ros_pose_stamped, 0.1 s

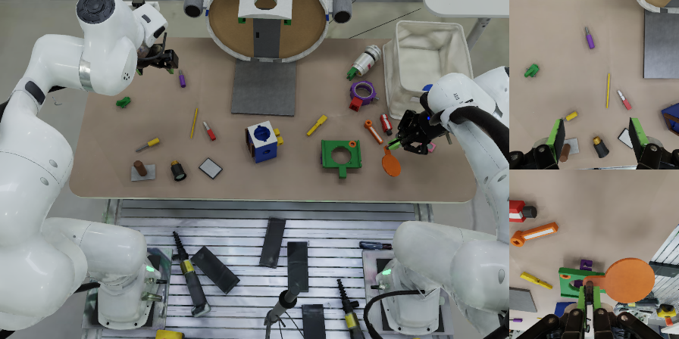R 319 -344 119, -1 48 -88, -98 -17 -8, 7. L 436 290 288, 34 -6 -94, -2 -100 6, 74. Camera -245 18 1165, 42 2 -91, 2 -100 -1
right_pose: {position: {x: 0.3194, y: -0.3445, z: 0.1185}, orientation: {x: -0.746, y: 0.617, z: 0.161, w: 0.189}}
right_gripper: {position: 0.0075}
left_pose: {position: {x: 0.4356, y: 0.2898, z: 0.2880}, orientation: {x: 0.984, y: -0.005, z: 0.174, w: 0.031}}
left_gripper: {position: 0.0736}

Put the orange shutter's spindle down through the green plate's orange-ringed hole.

right_pose: {position: {x: 0.3153, y: -0.3362, z: 0.1257}, orientation: {x: -0.738, y: 0.611, z: 0.188, w: 0.215}}
right_gripper: {position: 0.0001}
left_pose: {position: {x: 0.4351, y: 0.2645, z: 0.2853}, orientation: {x: 0.984, y: -0.009, z: 0.166, w: 0.069}}
left_gripper: {position: 0.0401}
